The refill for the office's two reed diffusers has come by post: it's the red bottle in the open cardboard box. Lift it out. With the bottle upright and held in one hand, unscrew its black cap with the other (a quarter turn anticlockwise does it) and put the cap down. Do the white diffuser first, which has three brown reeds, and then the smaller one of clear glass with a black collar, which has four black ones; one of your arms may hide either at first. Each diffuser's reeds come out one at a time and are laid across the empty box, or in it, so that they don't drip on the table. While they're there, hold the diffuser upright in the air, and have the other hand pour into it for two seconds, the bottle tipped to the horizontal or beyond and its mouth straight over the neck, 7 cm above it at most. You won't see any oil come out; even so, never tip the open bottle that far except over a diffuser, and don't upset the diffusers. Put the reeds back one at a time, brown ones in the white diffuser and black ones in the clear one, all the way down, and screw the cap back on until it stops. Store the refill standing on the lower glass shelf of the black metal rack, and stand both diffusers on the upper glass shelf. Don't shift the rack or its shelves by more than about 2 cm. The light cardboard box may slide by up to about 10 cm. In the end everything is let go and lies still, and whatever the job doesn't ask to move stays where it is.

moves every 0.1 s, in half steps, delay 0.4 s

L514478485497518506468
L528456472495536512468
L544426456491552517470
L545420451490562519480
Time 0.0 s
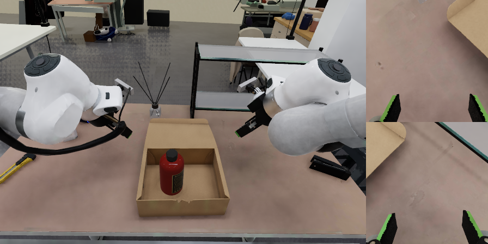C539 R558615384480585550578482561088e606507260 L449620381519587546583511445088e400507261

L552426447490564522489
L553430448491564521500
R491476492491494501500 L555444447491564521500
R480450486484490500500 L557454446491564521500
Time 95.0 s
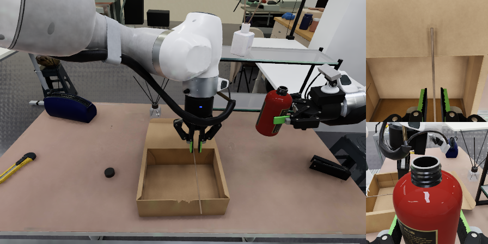C539 R565587369403524508509500600070e636512258 L513611352501598482600500503021e427515285

L500526456
L500538444
L498540453
L496538477
L498534492
L501516502502500499480
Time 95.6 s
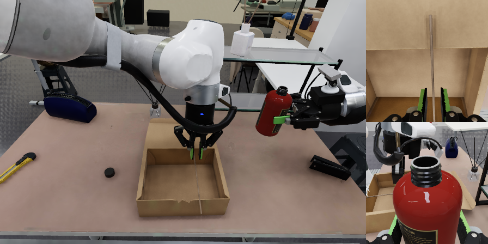C539 R565587369403524508509500600070e636512258 L513614346501598482600500503021e426515284

L501506502500500500480
L500498500500500500483
L498498501500500500492
hold
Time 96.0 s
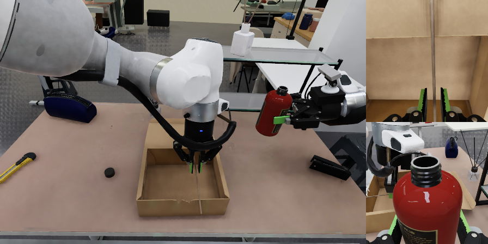C539 R565587369403524508509500600070e636512258 L513621341501598482600500504019e426514282

hold
hold
hold
hold
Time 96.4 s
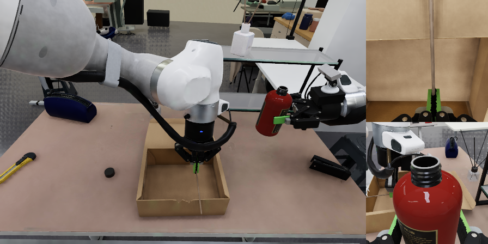C539 R565587369403524508509500600070e636512258 L513622342501598482600500503003e425514282

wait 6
L500472500
L500442500
L502396511505504497498
L504376523512508493498
L509372539520514486498
L510378545524520482498
L514382552527522480498
L514380552529522479498
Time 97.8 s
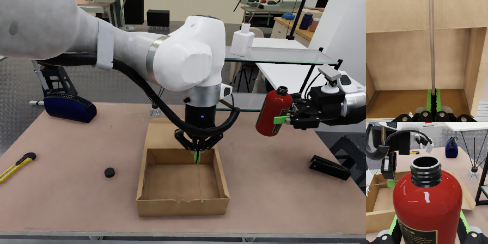C539 R565587369403524508509500600070e636512258 L513607343503599485600497501003e421512280

L517380553532522479498
L517382553533522481498
L519382553537520481498
L522378554542520480498
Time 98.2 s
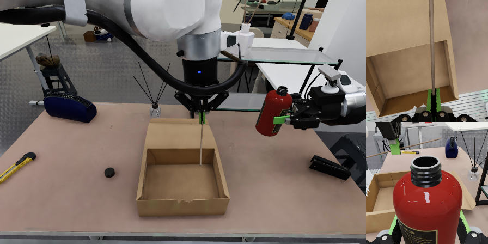C539 R565587369403524508509500600070e636512258 L516580353516599503598485485003e413509275

L524378553548520479498
L526382552550520478498
L527382554552520479498
L528382556557520479498
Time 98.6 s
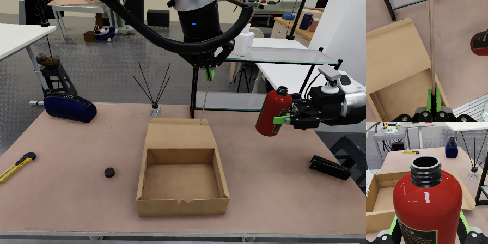C539 R565587369403524508509500600070e636512258 L519554365532592524591478465003e408508272

L528386553557518479498
L528394548552516479498
L521414541544512484498
L521426536538510485498
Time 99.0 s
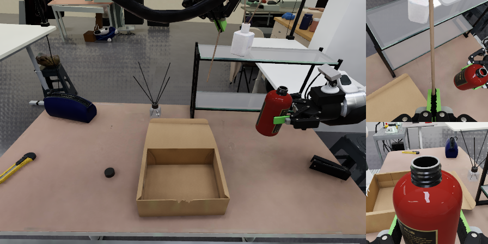C539 R565587369403524508509500600070e636512258 L524528376550571549580482443003e404508269

L518450524526508489498
L513464518517506493498
L506484506506504499498
L504492502
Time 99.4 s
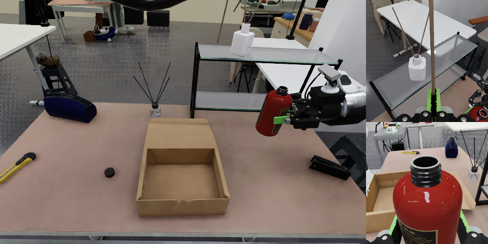C539 R565587369403524508509500600070e636512258 L529506385564542564572495431003e404508270

hold
hold
hold
hold
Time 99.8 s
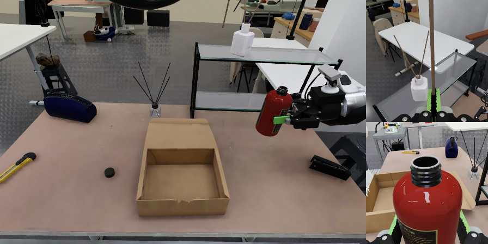C539 R565587369403524508509500600070e636512258 L530500388568533566569500428003e406508272

hold
hold
hold
hold
L514498524502498496498
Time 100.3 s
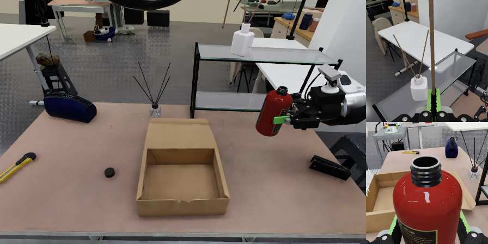C539 R565587369403524508509500600070e636512258 L531500388568533565569500428003e407508272

L528498548504498495498
L552500586506496494498
L565498605508496493498
L569492615508496491498
L567494616508496491498
L557492599508496493498
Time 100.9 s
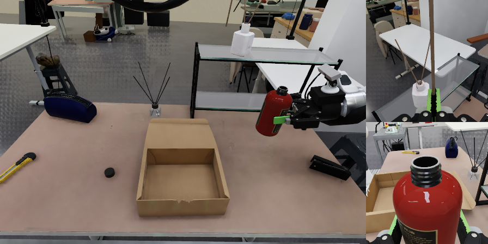C539 R565587369403524508509500600070e636512258 L534500395568530567570500429003e412510276

L551490584506498494498
L536492562503498494498
L525494550
L514506529
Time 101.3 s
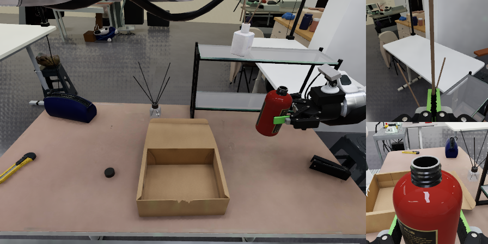C539 R565587369403524508509500600070e636512258 L548501417567522571572500431003e432520292

L506512515500500500498
L499518505
L498520501
L497520499
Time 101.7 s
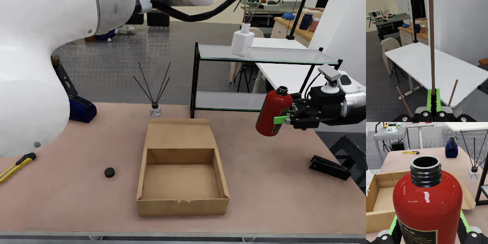C539 R565587369403524508509500600070e636512258 L555501429567518572573500432003e443533304

L495516499
L496516500
L497514499
L497508499
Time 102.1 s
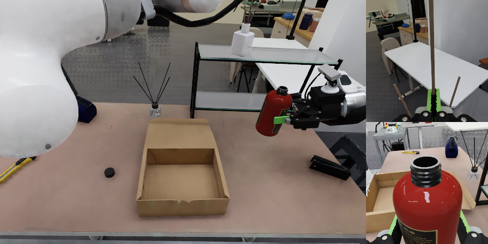C539 R565587369403524508509500600070e636512258 L556504431567518572573500432003e444535305

hold
hold
hold
hold
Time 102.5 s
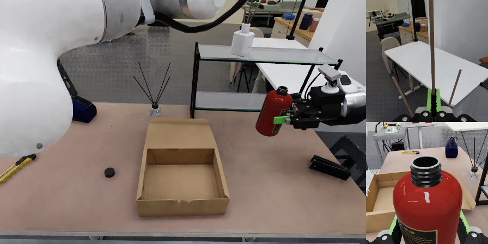C539 R565587369403524508509500600070e636512258 L556507431567518572573500432003e443534305

hold
hold
hold
hold
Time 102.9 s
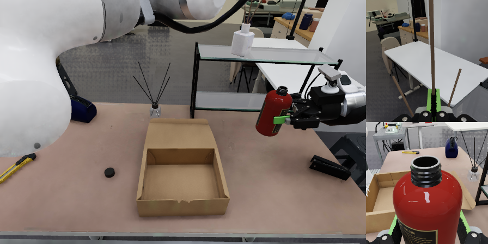C539 R565587369403524508509500600070e636512258 L556507431567518572573500432003e443533304

L500516500
L500532500
L499544498503500498498
L498542497507500496498
L498542492510502497498
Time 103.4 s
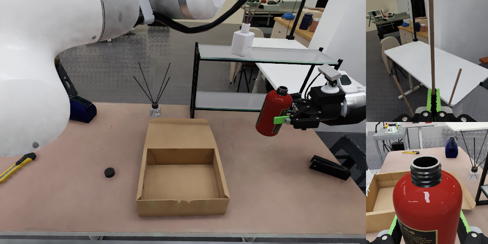C539 R565587369403524508509500600070e636512258 L555508431567518572573500432003e443533304

L498542492512502497498
L496540493512500497498
L498542497511500496498
L500536496510502497498
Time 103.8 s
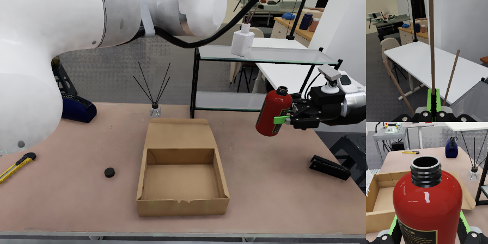C539 R565587369403524508509500600070e636512258 L555516430567515572573501432003e442532304

L498532501510500497498
L497516502
L503504498
hold
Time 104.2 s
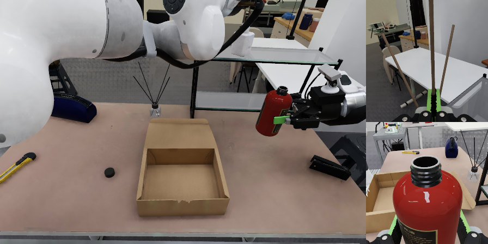C539 R565587369403524508509500600070e636512258 L555524429568508573573505432003e440531305

hold
hold
hold
hold
